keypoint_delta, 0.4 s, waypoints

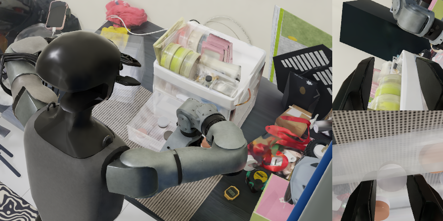R 59 1001 612, 1 100 -1, -75 1 66, 29. L -71 816 719, 85 -14 -51, -6 93 -36, 44. Camera 1093, 0 80 60, 100 0 0

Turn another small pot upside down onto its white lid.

R510404523399492498430477495 L500500500
